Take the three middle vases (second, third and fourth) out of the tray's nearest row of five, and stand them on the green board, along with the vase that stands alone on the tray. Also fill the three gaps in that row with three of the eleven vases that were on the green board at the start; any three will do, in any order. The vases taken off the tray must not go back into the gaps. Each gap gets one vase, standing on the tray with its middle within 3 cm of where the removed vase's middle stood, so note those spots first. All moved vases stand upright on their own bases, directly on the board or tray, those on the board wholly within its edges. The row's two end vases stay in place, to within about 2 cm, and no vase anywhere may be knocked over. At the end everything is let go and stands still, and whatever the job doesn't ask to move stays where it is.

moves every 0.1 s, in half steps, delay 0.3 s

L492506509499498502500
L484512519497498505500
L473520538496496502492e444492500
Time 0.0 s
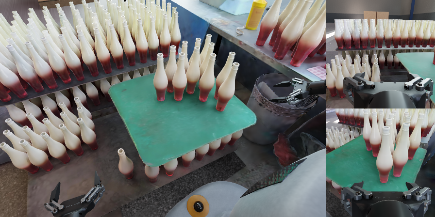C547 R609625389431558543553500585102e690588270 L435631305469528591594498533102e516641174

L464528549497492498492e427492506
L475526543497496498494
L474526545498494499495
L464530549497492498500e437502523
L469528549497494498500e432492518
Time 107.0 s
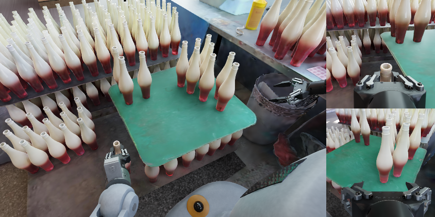C547 R609625389431558543553500585102e690588270 L450663350475544586596500528028e443602203

L501496503
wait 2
L496488500500496500490
L494478499500490500490
L489446498500480500490
L488422497500472500490
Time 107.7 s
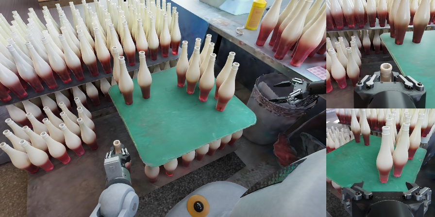C547 R609625389431558543553500585102e690588270 L450662351475544586596500528028e443602203

L495396504503476502490
L503390506503482499490
L507386509503488499490
L509382512503492502490e496520539
L511384513e496518542
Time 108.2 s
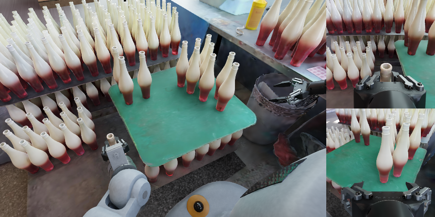C547 R609625389431558543553500585102e690588270 L447646349458545579588500548028e442604208

L514388515
L515388518503504502490
L522388522503506502490
L540402531502510504490
L555414541502514504490
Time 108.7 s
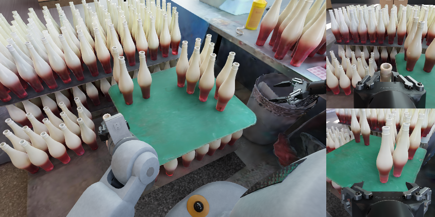C547 R609625389431558543553500585102e690588270 L450619351454545576586499552028e440605219

L560448544502514501490e486460564
L555470541502514501490e488456548
L553488536499514502490
L557502538499514502490
L558512539497514501490e498480543
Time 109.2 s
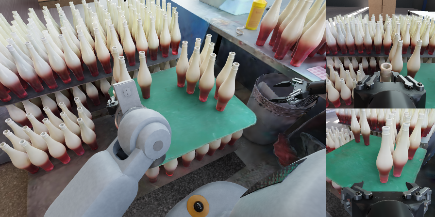C547 R609625389431558543553500585102e690588270 L462600360462543582590499543028e437600235

L555518537497514501490e498472536
L527508521499506502490
L513524513499504502490
L512534512e497488501
L517544510496504500490e497484501
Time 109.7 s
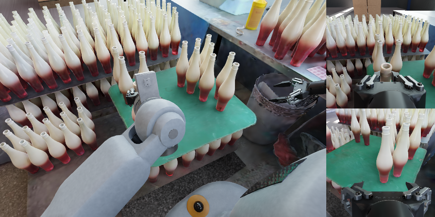C547 R609625389431558543553500585102e690588270 L477600369472543586595499531028e437596245

L511532509
L505524508
L506520506500502500490
L503520502e497490494
L496520500e497486494
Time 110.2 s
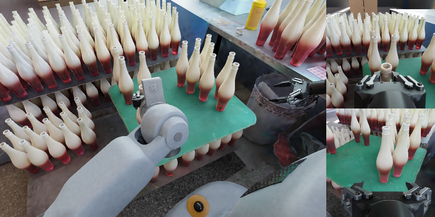C547 R609625389431558543553500585102e690588270 L480606372474543586596500529028e436594246

L496518500
L497518501
L500522500
L498518499
L498512499
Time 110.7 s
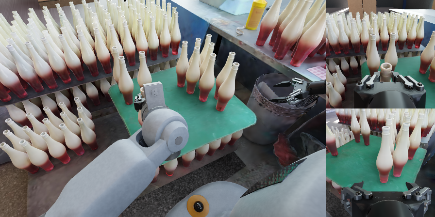C547 R609625389431558543553500585102e690588270 L481609372475543587596499528028e436593245

L498506499
L498506499
L498506499
L497504501
hold
hold
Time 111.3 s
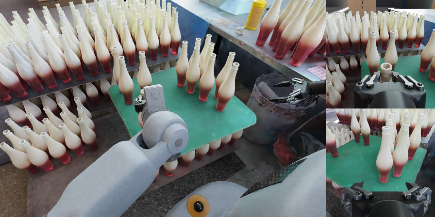C547 R609625389431558543553500585102e690588270 L481611372475543587596499528028e436594245

L500502500500500500533
L500502500500500500533
L501502498498500499528
L501504498498500499510
hold
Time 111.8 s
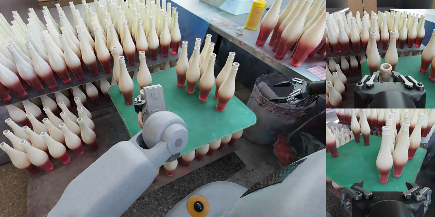C547 R609625389431558543553500585102e690588270 L481611372475543587596500528040e436594245

hold
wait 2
L502490492
L505478484
L509446468
L511426453
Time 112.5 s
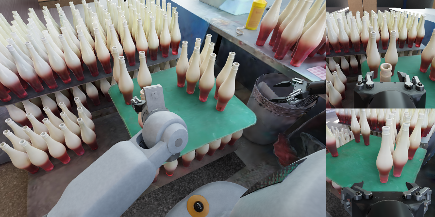C547 R609625389431558543553500585102e690588270 L481612372475544586596500528059e436594245

L491418444503496502514
L468424440503490502514
L461444452502488501524e493450452
L467462469503490502517e496454460
L471478478502492501510
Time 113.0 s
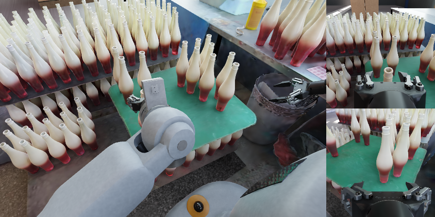C547 R609625389431558543553500585102e690588270 L480599361473545585595500531067e435587240

L479488481
L481488484502496501500
L488488488e500474481
L492490490500496500515e500470484
L489492491500496500515
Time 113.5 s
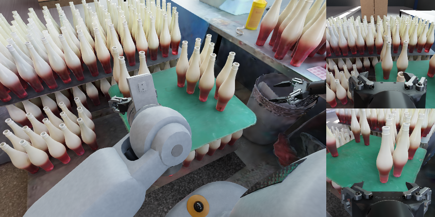C547 R609625389431558543553500585102e690588270 L472592354466544583593500538087e434580231

L491494492500498500510
L489496491
L492494493500498500500
L496494495e501480494
L501496498e500482496
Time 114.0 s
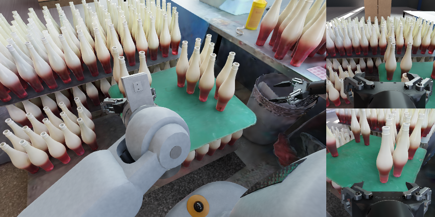C547 R609625389431558543553500585102e690588270 L469590351464544582592500540101e434576228

hold
hold
hold
hold
hold
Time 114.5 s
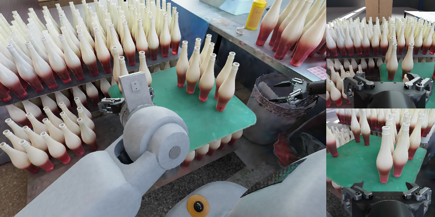C547 R609625389431558543553500585102e690588270 L468589350463544582591500541101e434574226

hold
hold
hold
hold
hold
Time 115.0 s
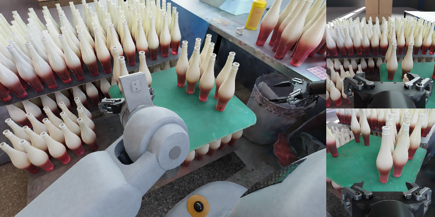C547 R609625389431558543553500585102e690588270 L468589350463544582591500541101e434574226

hold
hold
hold
hold
hold
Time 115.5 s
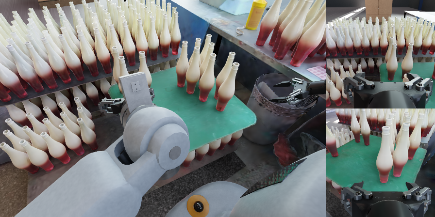C547 R609625389431558543553500585102e690588270 L468589350463544582591500541101e434574226

done
